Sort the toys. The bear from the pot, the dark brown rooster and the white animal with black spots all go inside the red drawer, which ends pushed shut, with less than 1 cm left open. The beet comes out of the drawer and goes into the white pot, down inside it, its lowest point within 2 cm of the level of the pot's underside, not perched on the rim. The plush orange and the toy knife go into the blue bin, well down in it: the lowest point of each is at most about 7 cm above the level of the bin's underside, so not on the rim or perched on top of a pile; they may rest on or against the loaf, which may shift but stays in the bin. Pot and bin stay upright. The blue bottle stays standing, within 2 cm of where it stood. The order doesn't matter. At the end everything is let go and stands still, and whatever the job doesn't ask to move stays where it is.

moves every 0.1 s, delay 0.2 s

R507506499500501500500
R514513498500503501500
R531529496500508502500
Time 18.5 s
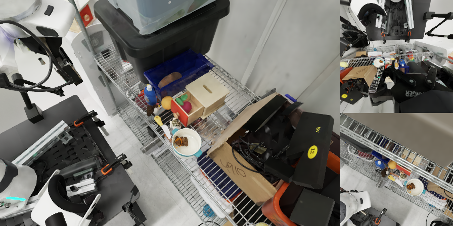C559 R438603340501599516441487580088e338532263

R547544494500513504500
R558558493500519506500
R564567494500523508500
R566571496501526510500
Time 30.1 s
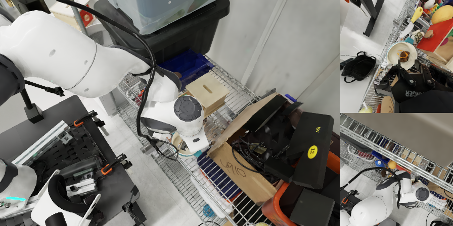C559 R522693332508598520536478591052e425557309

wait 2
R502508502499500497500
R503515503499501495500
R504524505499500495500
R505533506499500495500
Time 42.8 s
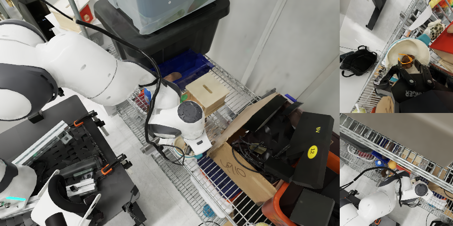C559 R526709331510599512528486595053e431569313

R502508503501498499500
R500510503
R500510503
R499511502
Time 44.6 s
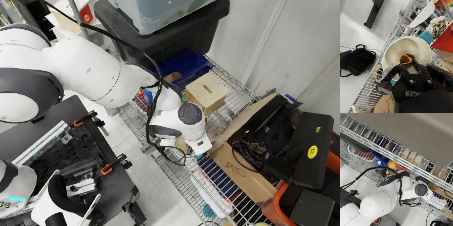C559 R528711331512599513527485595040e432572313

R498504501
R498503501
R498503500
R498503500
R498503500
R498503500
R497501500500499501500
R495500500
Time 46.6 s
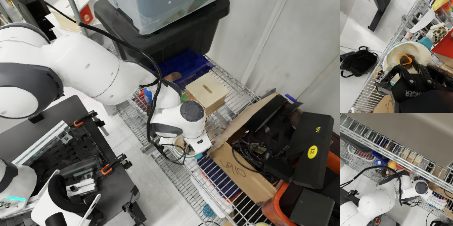C559 R524711332506599510526489596041e431572315

R486498492496501505500
R487498492496501505500
R487498492496501504500
R487498492496501504500
R487498492496501504500
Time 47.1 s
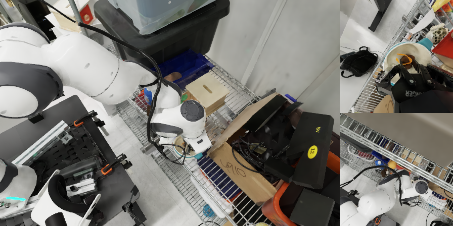C559 R524711332505599510526489596041e431572315

R487496492496501504495
R486494492496501504495
R486492491496501504500
R485491491496501504500
R485491491496501504500
R486491491496501504500
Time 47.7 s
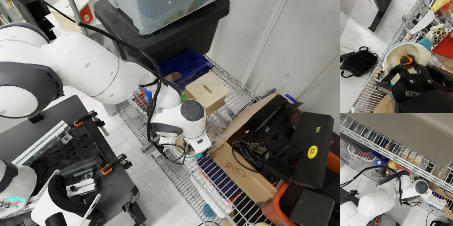C559 R524711332505599510526489596038e431572315

R486491491496502504500
R487491491496502504500
R488491492496501503500
R492492495
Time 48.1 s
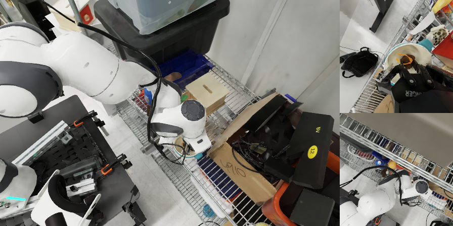C559 R522711331503600508526491596037e431571316

R496493498
R500494501
R502496501
R503498501
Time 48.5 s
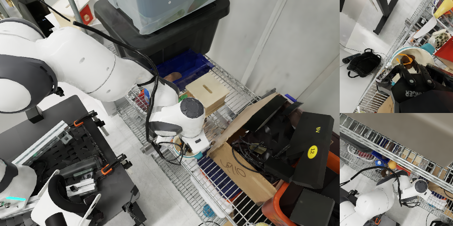C559 R520710329501600505527494596037e429569316

R503500501
R502501501
R502501501
R502501501
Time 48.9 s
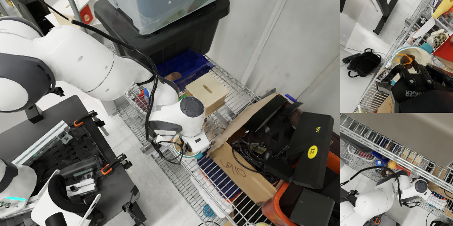C559 R520709329501600506527494596037e429568316

R502501501
R502501501
R502501501
R502501501
R502501501
R502501501
R502501501
R502501501
R502501500
R501502500
R501502500
R501502500
R501502500
R501493503
R501484505
R503464514501499500500
R503445521500499500500
R507431534500490498500
R510425544500481497500
R516437556500471496500
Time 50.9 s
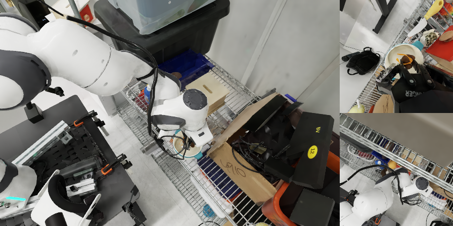C559 R523698335502600506523494597037e427565317

R522453564500464495500
R529470570500460495500
R534481573500459495500
R537488571500464495500
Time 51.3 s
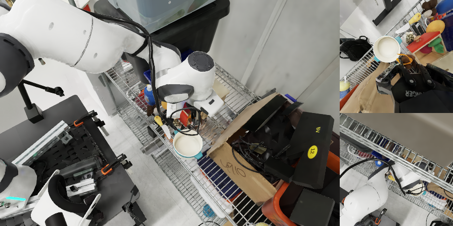C559 R529680354506600507491493599037e424563319

R538492569500469496500
R533500553500479497500
R527507540501487498500
R520511523501493499500
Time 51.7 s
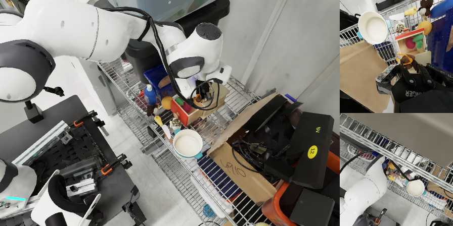C559 R537675374507599508460495592037e427572322

R514511512501495500500
R510511507501496500500
R506511505502497500500
R504512505502497500500
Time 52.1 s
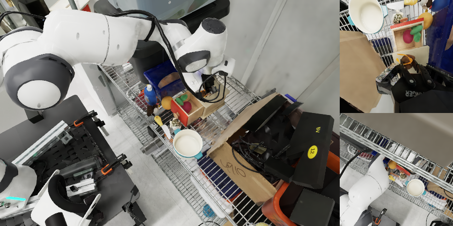C559 R541679379508599508456496590037e431581324

R502513505502497500500
R503511506502497499500
R503508506502497499500
R504504506502497499500
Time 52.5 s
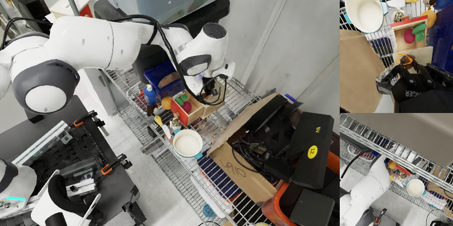C559 R541683379507600507456496590037e432584324

R504501506502497498500
R504500506502498498513
R504499506502498499513
R504499506502498499512
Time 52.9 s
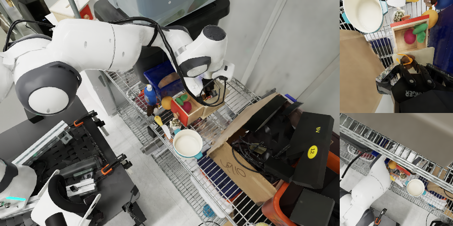C559 R541684379506600507456496590039e432586324

R504500506502498499500
R503501504502498499500
R502501503
R501501502
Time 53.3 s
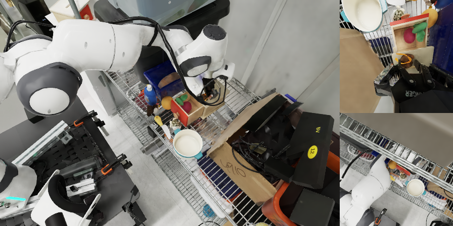C559 R541683380507599508455496589050e432586324

R501500501
hold
hold
hold
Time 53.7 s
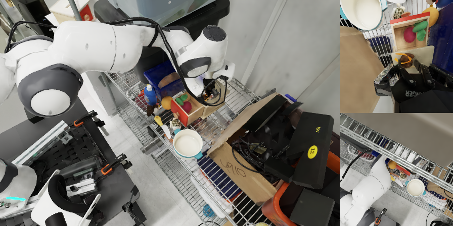C559 R542684380508599509454495589050e432586324

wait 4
R499494500
R500488499
R500476499
R500466497
R488464495506491502500
R476465493512483503500
R465478489519475505500
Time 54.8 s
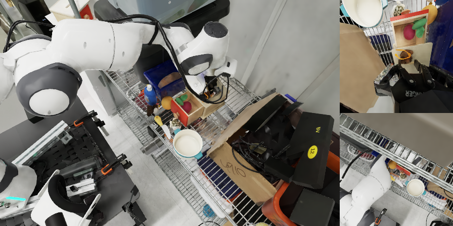C559 R544677381510599511452495588050e432583322

R458489485523470505500
R455499481525468505491
R455504481525467504491
R455508483526467503493
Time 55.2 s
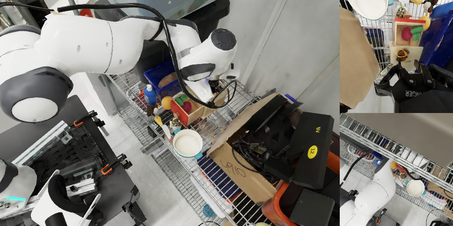C559 R539673379499594534430475567049e434576313

R455509486526466503500
R457513492522471504500
R462517498518476503500
R472514504512485502500
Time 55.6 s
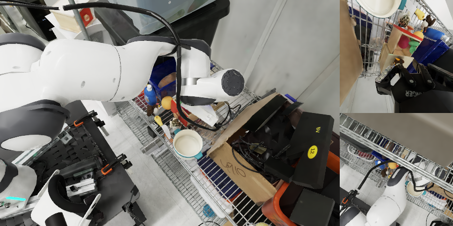C559 R529676373483582554414461533041e437574301

R479509508507491502500
R485502508504495502500
R488497506502497502500
R490496504501498503500
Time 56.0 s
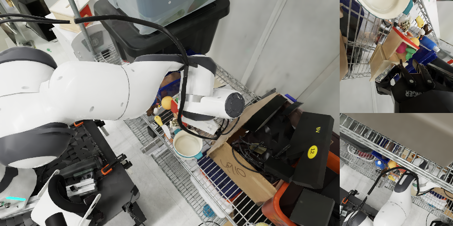C559 R525681373476577559411458518041e439577297

R491497502501499503500
R493497501
R496498499
R497499498
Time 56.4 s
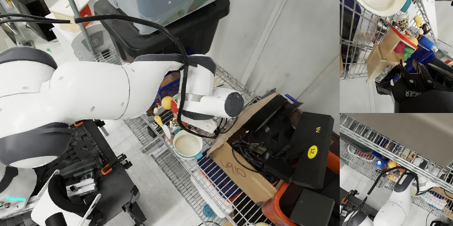C559 R523680374474576560412456517041e439577297

R498499498
R499499498
R499499498
R499500497
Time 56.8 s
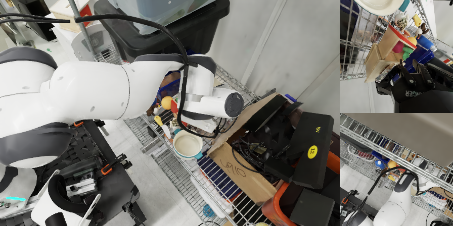C559 R522680374473575560412456516041e439577297

R499501498
R498501499
R498501500
R498501500
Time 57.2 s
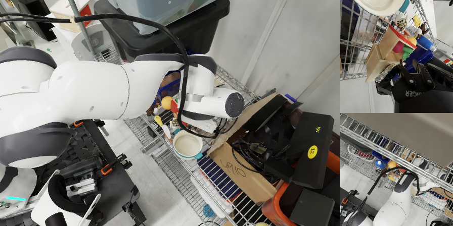C559 R523680374473576560412456517041e439577297

hold
hold
hold
hold
hold
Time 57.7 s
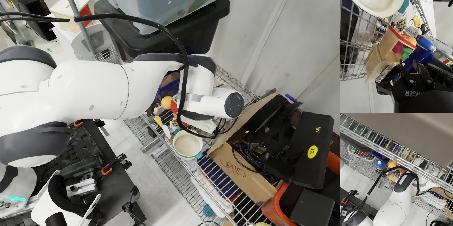C559 R522680374473576560412456517041e439577297

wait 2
R498509508503500499500
R495516514506500499500
R495518515506500499500
R497520517504501499500
R499519517503501499500
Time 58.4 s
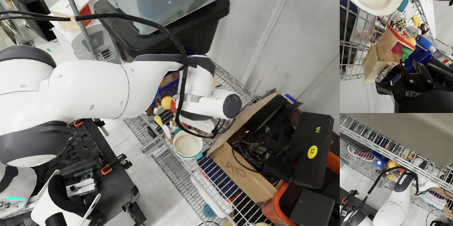C559 R520682375473574561412455515041e439577297

R500517518503501499500
R501515517
R502513515
R503511513
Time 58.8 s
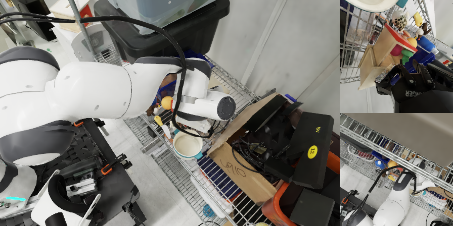C559 R518686378473574562412455514041e439578298

R504511513
R504510512
R505509512
R505508511
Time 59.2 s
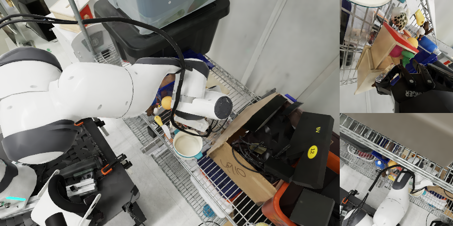C559 R517689380472574562412455514041e440580299

R506507510
R506506509
R507505509
R507505508
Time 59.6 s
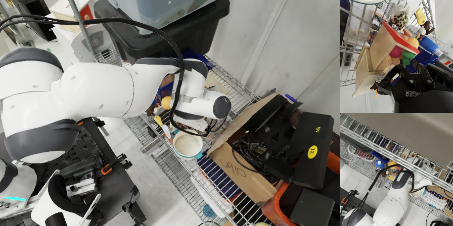C559 R516690381472574562412455514041e440580300

R507504508502501499460
R507504508502501499460
R507504507502501499461
R506503505502501500471
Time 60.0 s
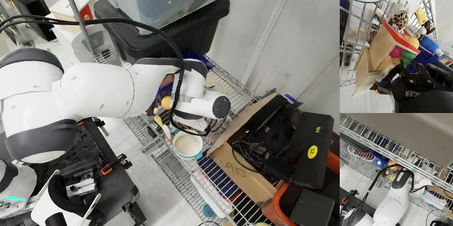C559 R517690382473574562412455515028e440581300

R504502503502500500476
R503501501501500500478
R501500500500500500478
R500500499499499500478
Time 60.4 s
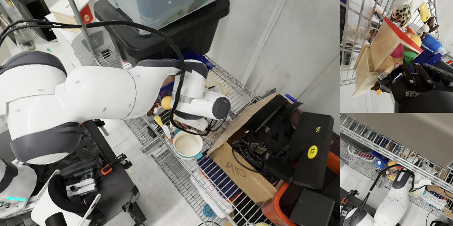C559 R518691383474572564412455514022e441583300

hold
R498500498
R498500498
R498500498
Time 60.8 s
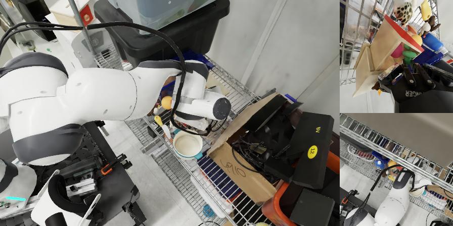C559 R519691384474572564412455514021e441583299

R498500498
R498500498
R498500499
R498499499
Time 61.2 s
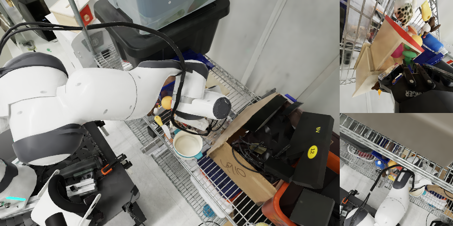C559 R518691383474573564411456514021e441583299

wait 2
R499491500
R500483500
R500471500498500499490
R500461499496499498490
R499452496492497497490
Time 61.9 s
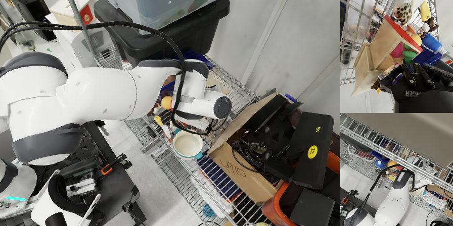C559 R518689384473572564411456513021e440582300

R496448493489496495490
R493448482485494493490
R490449472482493492490
R487462454480492490490
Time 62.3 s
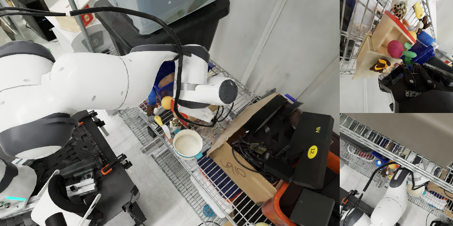C559 R520674382474580554408463511021e436572301

R484475438479491489490
R481497424480491490490
R479514417481492491490
R481532419488494493490
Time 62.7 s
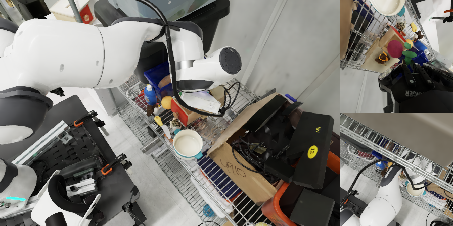C559 R519666369478591537404474509021e431563301

R484544424494496495490
R487555438498498497490
R490562449500499497490
R494555468501499497490
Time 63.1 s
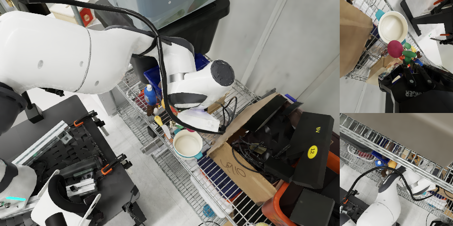C559 R515678346480595525403478507021e429559298

R497548484502499497490
R500534496502499497490
R501524501502499497490
R502514503502500497490
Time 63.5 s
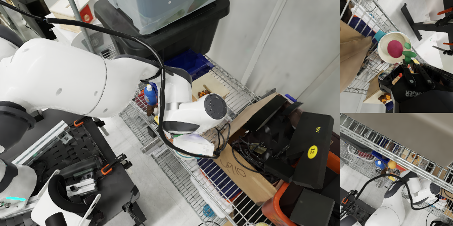C559 R513694337480595524403478507021e432562295

R503508503502500497490
R504504503502500497490
R504502504502500497490
R504502504502500497518
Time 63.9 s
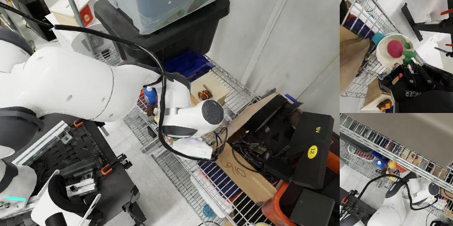C559 R513697337480595524403478506021e433564295

R504502504502500497518
R504502504502500497518
R502502503502500498510
R500502503
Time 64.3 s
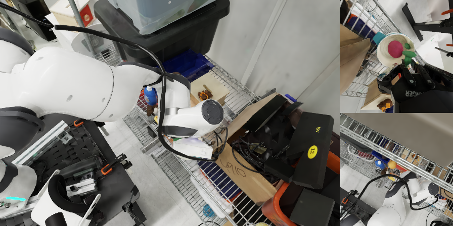C559 R514697337481595524402479506038e433564295

R498501503
R498500502
R498499501
hold
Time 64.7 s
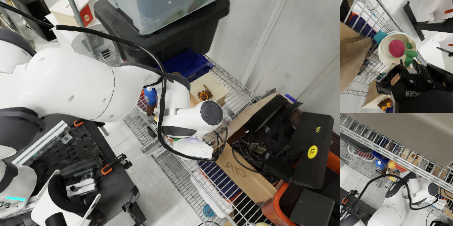C559 R514698338482595526402480506039e433564295

R499498499
R499498499
R499498499
R499498499
R499498499
R499498499
R499498499
R499498499
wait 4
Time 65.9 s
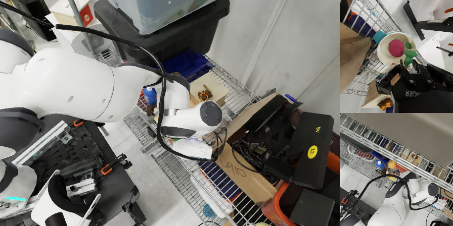C559 R514697338482595526402480506039e433564295

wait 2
R504493502499503500500
R508485504499505499500
R517471511499514498500
R524461518498523497500
R529460531496531496500
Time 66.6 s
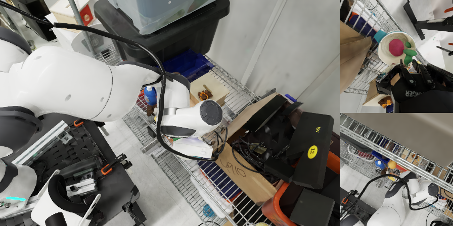C559 R515694338484595527402481509039e432562296

R530463540495537496500
R528472547495540495520
R527478550495541495520
R528481551495542495518
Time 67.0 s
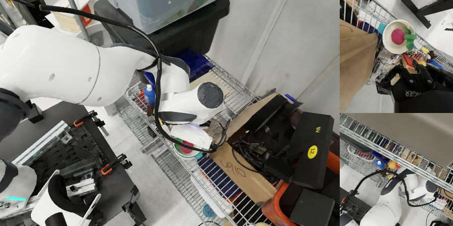C559 R524682349498596528410486541042e428558301

R530480551495542495508
R533479551496538495500
R537478551495534495500
R535490542495524496500
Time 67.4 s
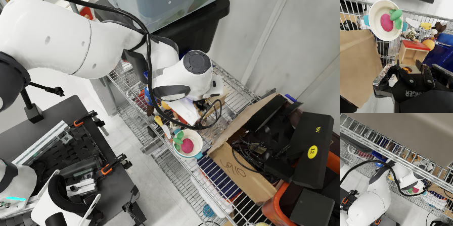C559 R529675365513596523433491574060e424558311

R533503532495515497500
R525511518496509499500
R520513507496505500500
R515510501495503500500
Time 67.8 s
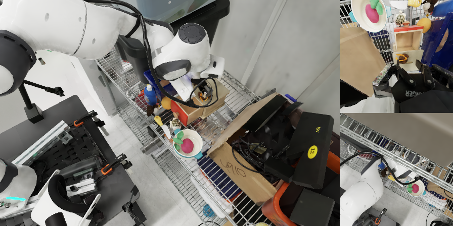C559 R535670377520596520448493585060e422561319

R511507501496502500500
R508504502496502500500
R507504503496501501500
R507503504496501500500
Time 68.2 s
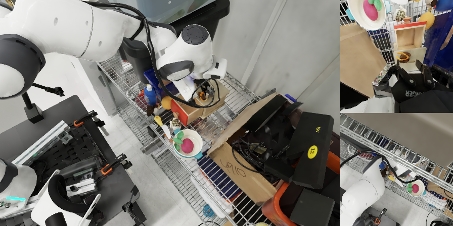C559 R537672376520596519450494586060e424564321

R507501505
R506499504
R503498502
R502498500
